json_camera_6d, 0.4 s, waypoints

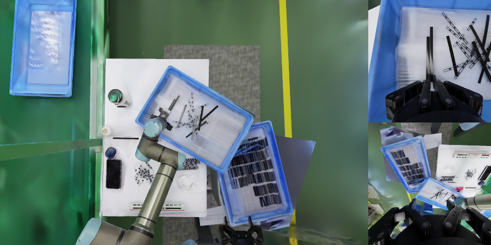R 202 365 874, 2 -45 90, -100 -2 1, 88. L -113 -8 1282, 8 -11 99, 86 52 -1, 9. Camera 1323, 0 -4 -100
{"right": {"position": [0.202, 0.365, 0.874], "rotation": [-0.009, 0.895, 0.446, -1.000, -0.016, 0.011], "gripper": 0.088}, "left": {"position": [-0.113, -0.008, 1.282], "rotation": [0.510, -0.849, -0.140, 0.856, 0.517, -0.013], "gripper": 0.009}}

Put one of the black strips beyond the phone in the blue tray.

{"right": {"position": [0.202, 0.365, 0.874], "rotation": [-0.009, 0.895, 0.446, -1.000, -0.016, 0.011], "gripper": 0.088}, "left": {"position": [-0.113, -0.008, 1.284], "rotation": [0.510, -0.849, -0.138, 0.856, 0.517, -0.013], "gripper": 0.002}}
